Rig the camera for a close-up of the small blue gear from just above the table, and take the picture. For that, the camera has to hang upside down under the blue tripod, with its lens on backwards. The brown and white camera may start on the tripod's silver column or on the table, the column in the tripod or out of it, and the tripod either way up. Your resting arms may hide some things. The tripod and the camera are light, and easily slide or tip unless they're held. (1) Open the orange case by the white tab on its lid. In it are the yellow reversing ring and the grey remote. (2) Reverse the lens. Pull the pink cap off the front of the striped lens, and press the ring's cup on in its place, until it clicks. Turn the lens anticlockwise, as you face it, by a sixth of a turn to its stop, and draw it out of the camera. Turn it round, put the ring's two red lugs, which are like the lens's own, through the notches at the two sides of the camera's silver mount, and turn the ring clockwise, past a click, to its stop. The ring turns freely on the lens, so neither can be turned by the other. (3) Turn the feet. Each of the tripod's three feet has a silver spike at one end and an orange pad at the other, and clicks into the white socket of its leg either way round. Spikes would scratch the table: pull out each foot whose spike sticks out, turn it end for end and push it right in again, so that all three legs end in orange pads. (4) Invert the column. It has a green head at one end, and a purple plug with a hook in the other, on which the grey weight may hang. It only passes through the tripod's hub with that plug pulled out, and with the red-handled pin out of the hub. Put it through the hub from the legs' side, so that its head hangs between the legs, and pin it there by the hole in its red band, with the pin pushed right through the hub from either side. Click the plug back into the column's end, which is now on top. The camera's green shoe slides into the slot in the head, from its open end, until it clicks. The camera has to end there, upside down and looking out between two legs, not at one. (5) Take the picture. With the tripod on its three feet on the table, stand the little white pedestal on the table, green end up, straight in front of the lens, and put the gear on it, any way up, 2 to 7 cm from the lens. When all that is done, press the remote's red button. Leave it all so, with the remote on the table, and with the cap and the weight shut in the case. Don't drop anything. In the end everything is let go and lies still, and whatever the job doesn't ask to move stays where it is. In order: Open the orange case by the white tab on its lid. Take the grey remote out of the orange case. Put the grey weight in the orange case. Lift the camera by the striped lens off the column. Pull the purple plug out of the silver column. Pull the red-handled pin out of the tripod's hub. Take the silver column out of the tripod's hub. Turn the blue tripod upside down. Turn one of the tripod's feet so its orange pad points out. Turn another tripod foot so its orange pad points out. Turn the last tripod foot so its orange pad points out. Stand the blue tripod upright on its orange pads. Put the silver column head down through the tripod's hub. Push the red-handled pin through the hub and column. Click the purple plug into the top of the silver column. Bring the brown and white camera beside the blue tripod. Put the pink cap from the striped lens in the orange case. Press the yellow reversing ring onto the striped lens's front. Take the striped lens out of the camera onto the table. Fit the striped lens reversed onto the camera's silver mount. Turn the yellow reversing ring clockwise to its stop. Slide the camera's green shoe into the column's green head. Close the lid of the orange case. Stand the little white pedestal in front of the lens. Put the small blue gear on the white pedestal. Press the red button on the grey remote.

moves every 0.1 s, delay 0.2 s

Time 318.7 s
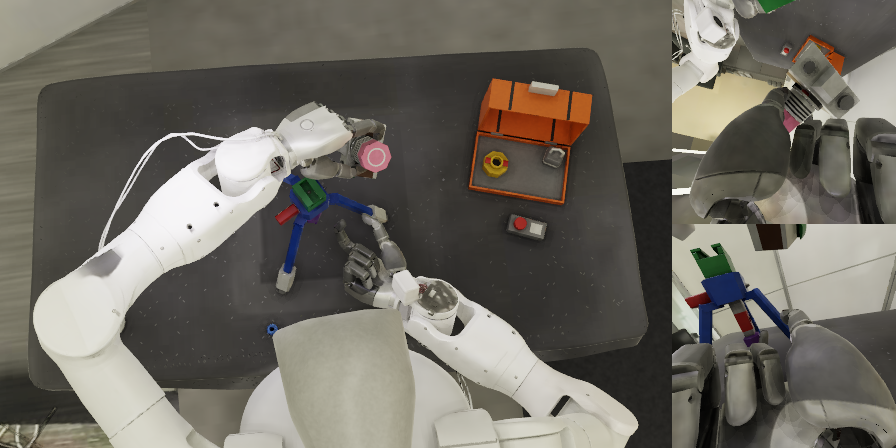C576 R510849341462454580586452513035e605834250 L512808360562578503540465585043e414766285

L490504506498498496490
L490504505498498497490
L489504505498498497490
L489505505498497497490
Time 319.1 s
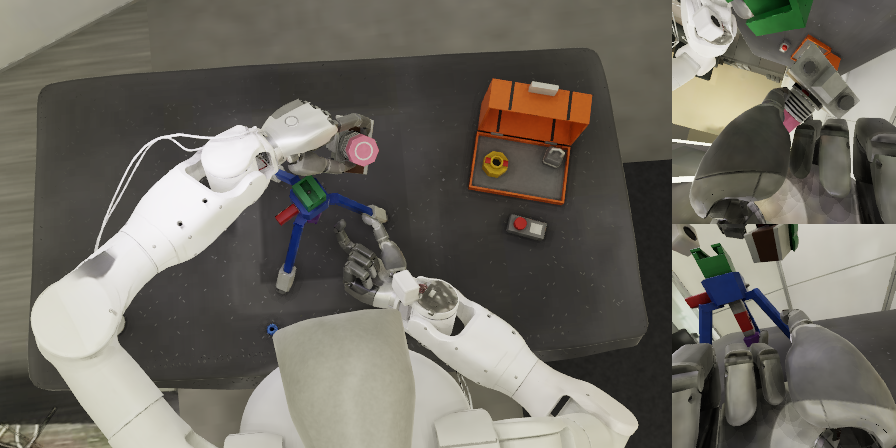C576 R510849341462454580586452513035e605834250 L507810363566575502535466587043e413769284

L489505506498497496490
L488505506498498496490
L488505505498498497490
L489505505498498497490
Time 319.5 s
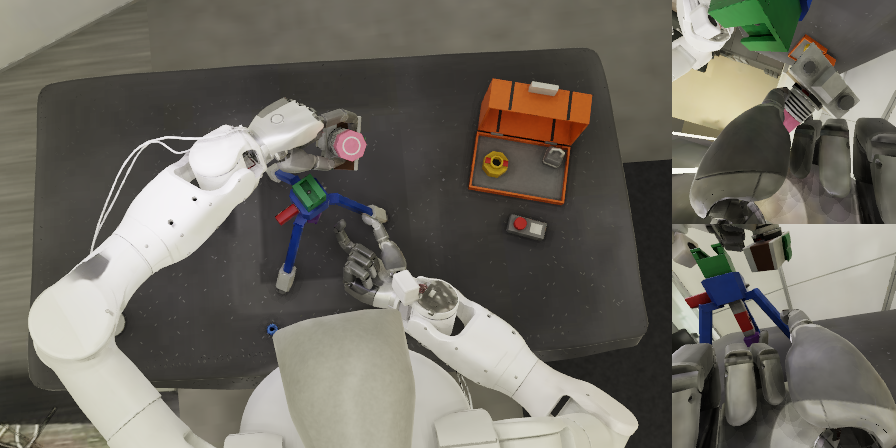C576 R510849341462454580586452513035e605834250 L502812365569572502531468590043e411771283

L489505505498498497490
L489505505498498497490
L489504506498498497490
L489505506498497497490
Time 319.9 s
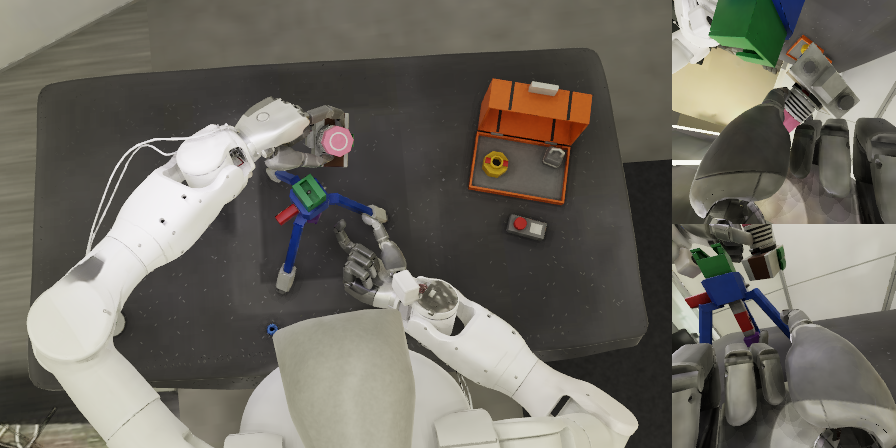C576 R510849341462454580586452513035e605834250 L497814367572570502526470592043e410773282

L489505505498497496490
L488505505498498496490
L488505505498498497490
L489505505498498497490
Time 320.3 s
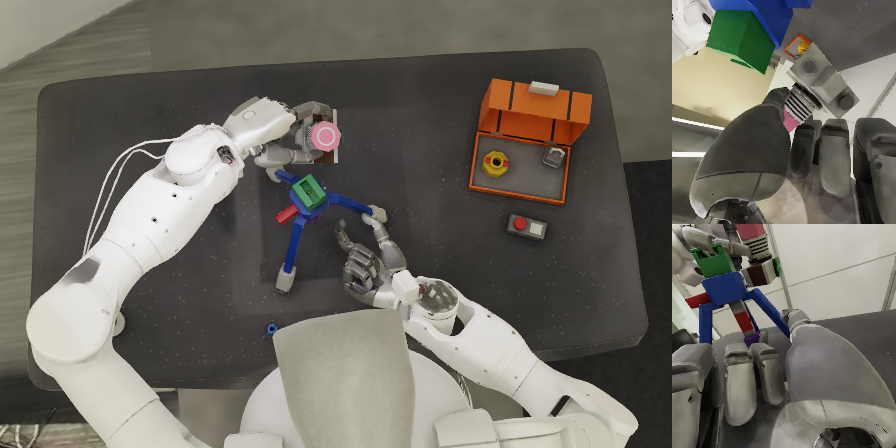C576 R510849341462454580586452513035e605834250 L492817370575566503521472594043e410775282

L490505505498498497490
L489505504498498497490
L488506503498497497490
L488506503498497498490
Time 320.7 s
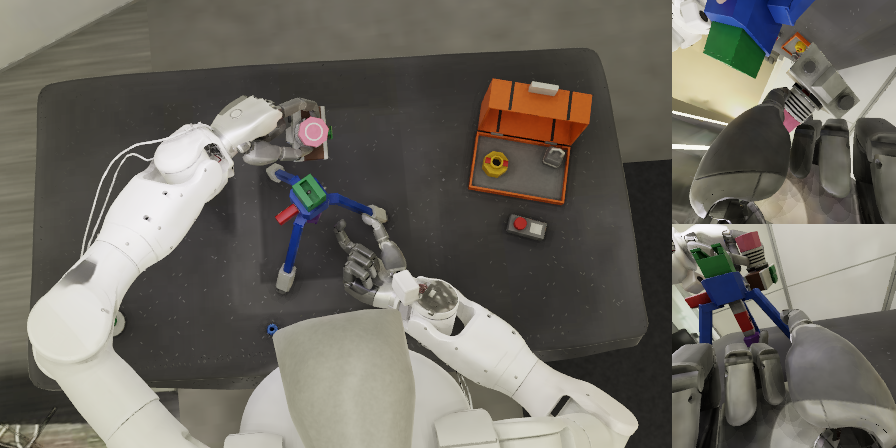C576 R510849341462454580586452513035e605834250 L488819372577564504517474595043e409777281

L488506503498497498490
L488506503498498497490e496511496
L488506503499498497490e496512496
L488507502499497498490
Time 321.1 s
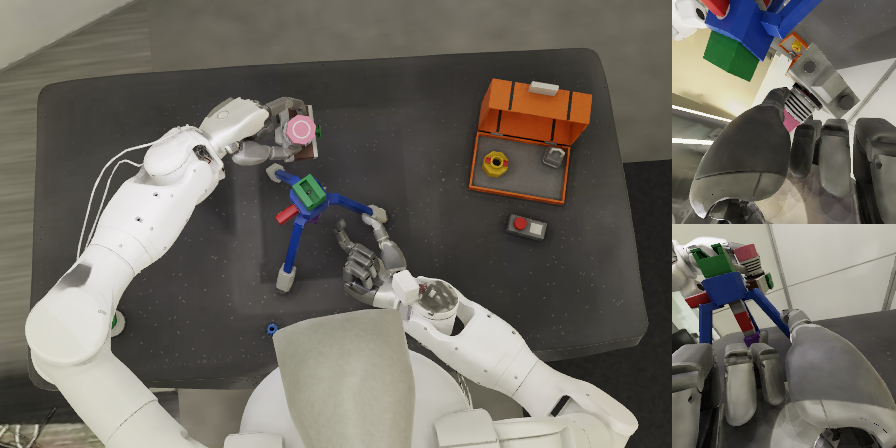C576 R510849341462454580586452513035e605834250 L483821374579561505512477596043e408780280

L490505502499497498490
L490506502499497498490
L489507501499497498490
L488507500499497498490
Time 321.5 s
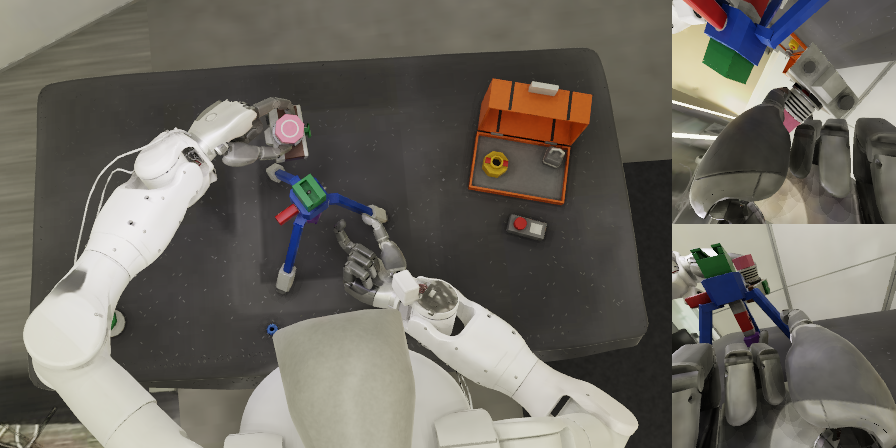C576 R510849341462454580586452513035e605834250 L478825374580559507507478597043e406783278

L488506500499497499490
L488506500499497499490
L488507500499496498490
L488508500499496498490
